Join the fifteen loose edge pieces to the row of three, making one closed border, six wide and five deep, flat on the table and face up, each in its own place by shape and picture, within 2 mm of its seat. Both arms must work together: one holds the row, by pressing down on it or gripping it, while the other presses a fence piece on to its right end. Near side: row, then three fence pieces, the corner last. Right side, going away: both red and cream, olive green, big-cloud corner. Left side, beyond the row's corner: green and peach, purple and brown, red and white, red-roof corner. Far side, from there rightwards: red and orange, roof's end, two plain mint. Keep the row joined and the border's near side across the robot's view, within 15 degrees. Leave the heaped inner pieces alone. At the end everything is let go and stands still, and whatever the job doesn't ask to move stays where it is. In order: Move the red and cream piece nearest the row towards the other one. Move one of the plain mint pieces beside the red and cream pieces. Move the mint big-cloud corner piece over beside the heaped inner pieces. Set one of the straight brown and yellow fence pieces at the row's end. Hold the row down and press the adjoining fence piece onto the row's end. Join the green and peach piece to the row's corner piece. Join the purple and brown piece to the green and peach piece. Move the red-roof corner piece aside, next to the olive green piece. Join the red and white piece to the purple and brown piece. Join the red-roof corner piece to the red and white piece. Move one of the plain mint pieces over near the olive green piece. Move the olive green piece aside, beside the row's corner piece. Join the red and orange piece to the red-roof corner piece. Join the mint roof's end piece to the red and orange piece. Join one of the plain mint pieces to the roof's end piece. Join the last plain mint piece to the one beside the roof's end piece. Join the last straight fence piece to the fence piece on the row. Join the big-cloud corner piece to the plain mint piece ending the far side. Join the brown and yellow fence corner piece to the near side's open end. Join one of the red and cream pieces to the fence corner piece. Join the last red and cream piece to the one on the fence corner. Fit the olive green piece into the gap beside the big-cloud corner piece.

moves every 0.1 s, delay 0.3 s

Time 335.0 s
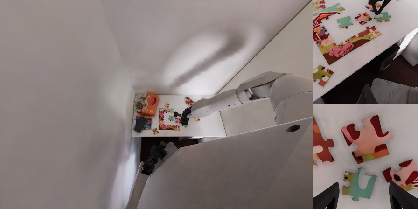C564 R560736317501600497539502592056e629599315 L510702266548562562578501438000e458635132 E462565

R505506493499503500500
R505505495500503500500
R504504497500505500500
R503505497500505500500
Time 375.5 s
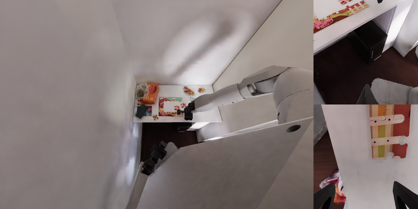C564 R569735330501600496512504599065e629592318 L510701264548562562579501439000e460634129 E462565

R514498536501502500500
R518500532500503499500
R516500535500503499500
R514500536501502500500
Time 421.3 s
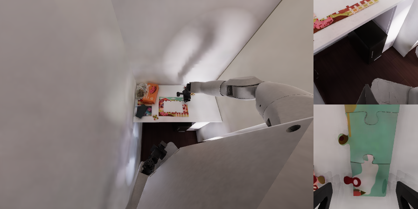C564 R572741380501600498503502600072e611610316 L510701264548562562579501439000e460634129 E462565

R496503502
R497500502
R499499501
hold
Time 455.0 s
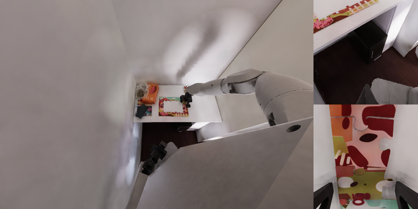C564 R572744371502600500400502500067e612602322 L510701264548562562579501439000e460634129 E462565

R499492500
R499485500
R501474501
R502466504
R501461507
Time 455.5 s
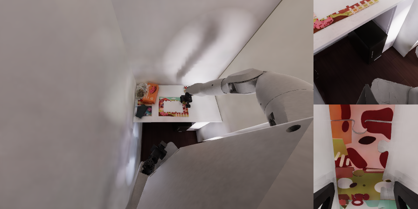C564 R571742369502600499400502499067e614600322 L510701264548562562579501439000e460634129 E462565

R500461507
R500476504
R501490503
R500498502
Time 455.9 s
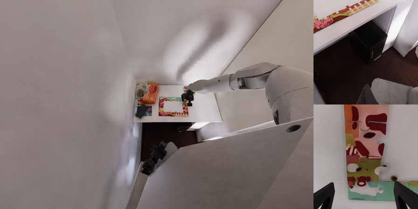C564 R572729370502600499400502500067e621593323 L510701264548562562579501439000e460634129 E462565

R498500500
R498500500
hold
hold
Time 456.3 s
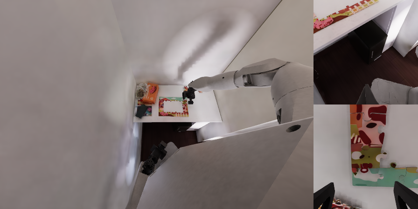C564 R573726371502600500400502500067e623589324 L510701264548562562579501439000e460634129 E462565

hold
hold
R493489497499500500523
R487479495498499500523
R481473494498499501513
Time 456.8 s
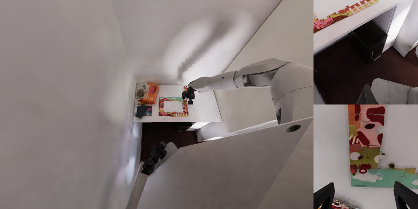C564 R572726371502600500400502500067e623589324 L510701264548562562579501439000e460634129 E462565

R482470500498500501500
R478465497497499501500
R473462492496499500500
R467461490495499501500
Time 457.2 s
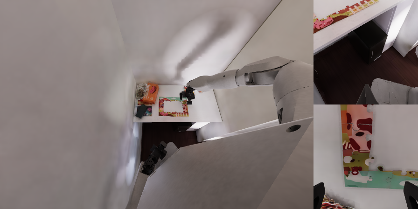C564 R566718368502600496400502499089e625586324 L510701264548562562579501439000e460634129 E462565

R465462492495498501500
R466464492495498501500
R466466490495498501500
R467467490495498501500
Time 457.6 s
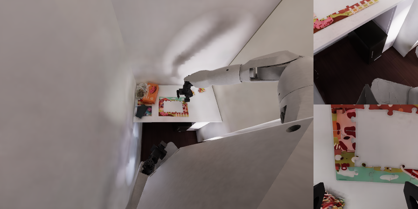C564 R555704364503599489400503498090e625582326 L510701264548562562579501439000e460634129 E462565

R467468490495498501500
R477480495497499501500
R490492500
hold
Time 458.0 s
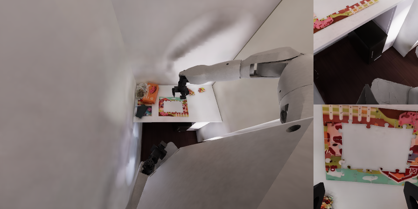C564 R543692359504598481400503496090e623580328 L510701264548562562579501439000e460634129 E462565

R503501499
R503501499
R503501499
R502500500
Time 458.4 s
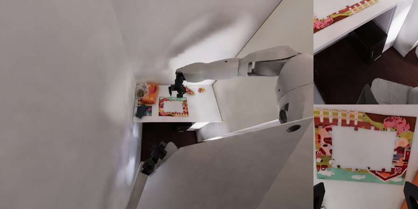C564 R538689359502598481400501495090e621580330 L510701264548562562579501439000e460634129 E462565

hold
hold
hold
hold
R512505494502500500495
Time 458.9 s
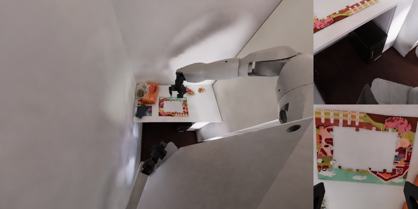C564 R539689359502598481400501495090e623580329 L510701264548562562579501439000e460634129 E462565

R525511488503501500495
R525510488501501499492
R527512488501501499492
R525513489503501500492
R528515485502501500492
R520510489501501500492
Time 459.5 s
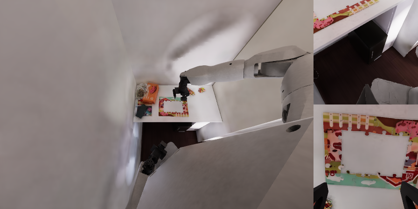C564 R549694355503599483400502496078e627578326 L510701264548562562579501439000e460634129 E462565

R523514489501501499492
R522516489502500500492
R526519487502501500492
R517513489501501500492
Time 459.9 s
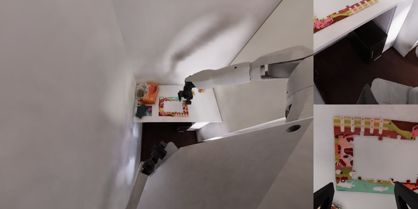C564 R558699351502599486400502497065e632576324 L510701264548562562579501439000e460634129 E462565

R520516489501501499492
R519520491502501500492
R522524489502501500492
R517516492501500499492
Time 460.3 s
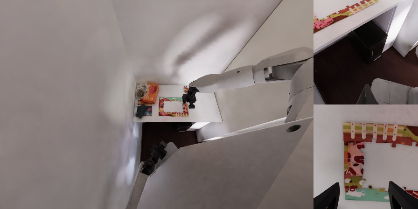C564 R566706346502599488400502498052e635576321 L510701264548562562579501439000e460634129 E462565

R516520490501500499492
R513525493502501500492
R515531493503501500492
R509520493501500500492
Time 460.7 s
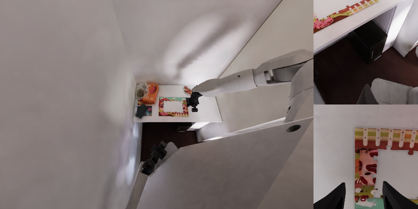C564 R574714343502600490400502499039e636577320 L510701264548562562579501439000e460634129 E462565

R508523491500500499492
R504529496502501500492
R504532498503501500492
R499520496501500501492
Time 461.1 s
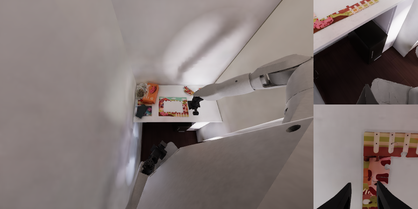C564 R579724340502600492400502500025e634582319 L510701264548562562579501439000e460634129 E462565

R501518492501500500492
R500517495502501500494e497514493
R501516497502501500495e497514493
R502515492
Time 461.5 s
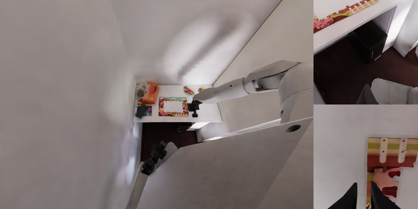C564 R579733340501600496400501501012e632588318 L510701264548562562579501439000e460634129 E462565

R502510491
R499506497502500500500
R499505497
R500506495
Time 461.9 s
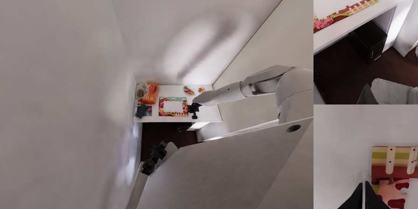C564 R581738339502600497400502502003e631591316 L510701264548562562579501439000e460634129 E462565

R500507493501500500500
R500506494
R499505495501501500500
R499503498
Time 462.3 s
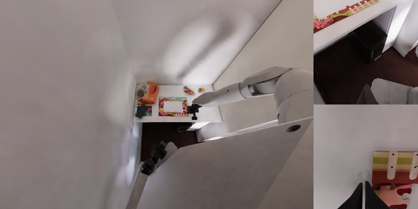C564 R581740338502600500400502502003e630592316 L510701264548562562579501439000e460634129 E462565

hold
hold
hold
hold
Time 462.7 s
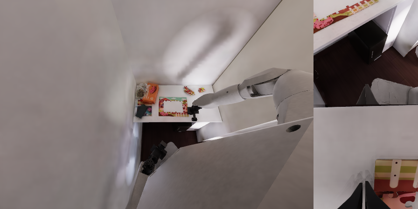C564 R581742337502600501400502503003e630594315 L510701264548562562579501439000e460634129 E462565

R498499500
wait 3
R500502498
R501504497
R501506496
R502506495
R502504497
R502501498
hold
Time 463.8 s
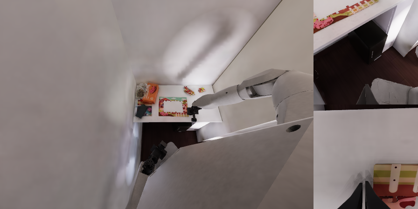C564 R581744336502600501400502503003e630595315 L510701264548562562579501439000e460634129 E462565

hold
hold
R500499500500500500519
R500499500500500500519
R500499500500500500511
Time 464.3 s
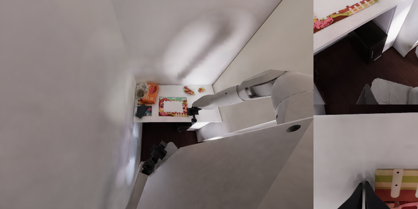C564 R581744336502600501400502503003e629595315 L510701264548562562579501439000e460634129 E462565

hold
hold
hold
R500500500500500500495
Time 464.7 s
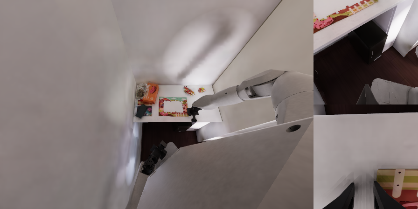C564 R581744336502600501400502503022e629595315 L510701264548562562579501439000e460634129 E462565

R500500500500500500495
hold
hold
hold
hold
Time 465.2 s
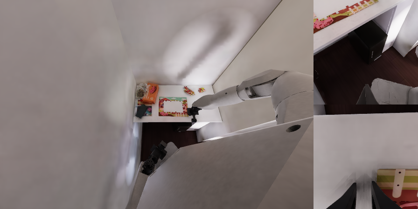C564 R581744336502600501400502503017e629595315 L510701264548562562579501439000e460634129 E462565

R500499500500500500508
R500499501500500500508
R500499500500500500505
hold
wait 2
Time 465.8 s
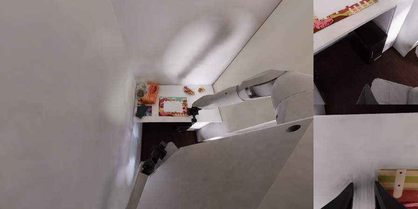C564 R581744336502600501400502503024e629595315 L510701264548562562579501439000e460634129 E462565

R500499500500500500495
R500499500500500500495
R500499500500500500492
R500500500500500500492
R500500500500500500493
R500499500500500500495
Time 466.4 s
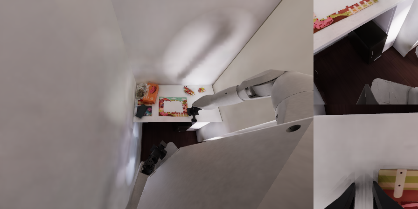C564 R581744336502600501400502503017e629595315 L510701264548562562579501439000e460634129 E462565

hold
hold
hold
hold
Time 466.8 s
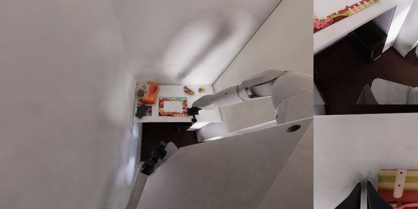C564 R581744336502600501400502503005e629595315 L510701264548562562579501439000e460634129 E462565

hold
R501493502
R503486505
R503485504
R504488505
R501493503
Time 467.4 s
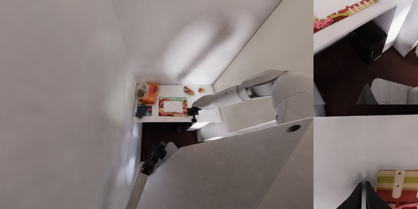C564 R581743335501600500400501503005e630594315 L510701264548562562579501439000e460634129 E462565

R498496501
R498498501
R498499501
R498499501
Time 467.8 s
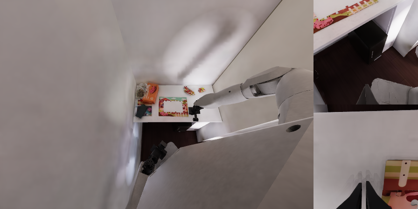C564 R584740336503600501400503503005e632591315 L510701264548562562579501439000e460634129 E462565

R498498501
R498499501
hold
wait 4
R494488503499499500540
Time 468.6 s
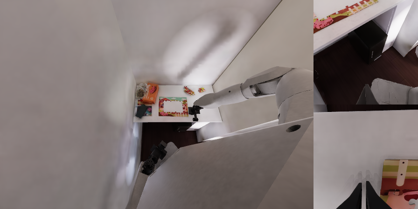C564 R583740336502600501400502503005e632591315 L510701264548562562579501439000e460634129 E462565

R488478507498499501540
R481471510498499502540
R486470514500500500540
R482466515498499500540
R475462514496498500523
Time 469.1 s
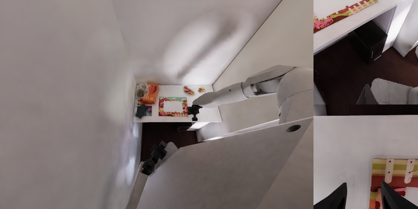C564 R578734337501600498400501501051e632589317 L510701264548562562579501439000e460634129 E462565

R469460519497499501508
R466461521497499501500
R470464518497498501500
R470466517497498501500
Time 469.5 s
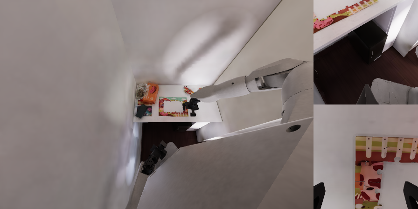C564 R569720343502600494400502500089e633584319 L510701264548562562579501439000e460634129 E462565

R470467517496499500500
R469467518496499500500
R467468518497498501500
R467469517497498501500
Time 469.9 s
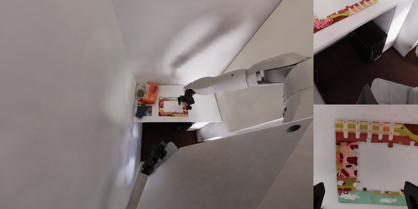C564 R558706350503599488400503499090e630581323 L510701264548562562579501439000e460634129 E462565

R469470516496498501500
R469470517496498501500
R480482512
R492494505
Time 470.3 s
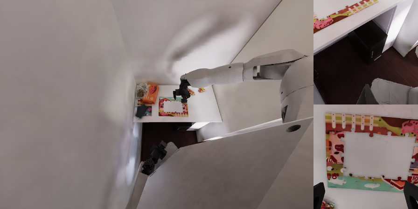C564 R545694356503598482400502496090e625581326 L510701264548562562579501439000e460634129 E462565

hold
R505504496
R504503498
R503502499
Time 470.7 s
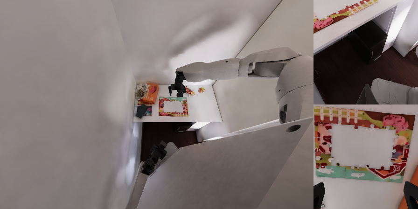C564 R538688360501598482400500495090e622581329 L510701264548562562579501439000e460634129 E462565

R503501499
R502501499
hold
hold
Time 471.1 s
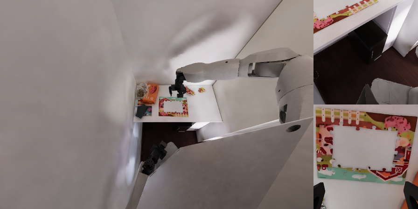C564 R539689360502598481400501495090e622581329 L510701264548562562579501439000e460634129 E462565

hold
hold
hold
hold
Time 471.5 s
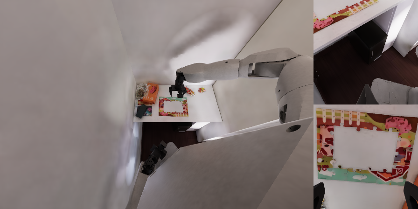C564 R539689359502598481400501495090e622581329 L510701264548562562579501439000e460634129 E462565

hold
hold
hold
hold
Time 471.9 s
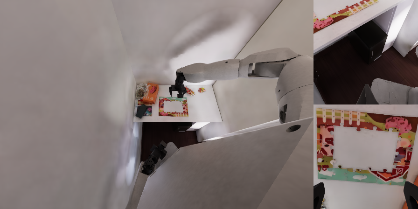C564 R539689359502598481400501495090e622581329 L510701264548562562579501439000e460634129 E462565

hold
hold
hold
hold
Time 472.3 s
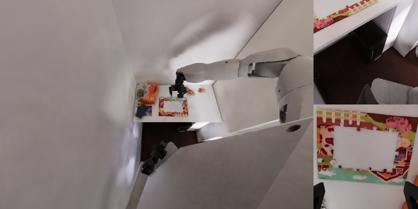C564 R539689359502598481400501495090e622581329 L510701264548562562579501439000e460634129 E462565

done
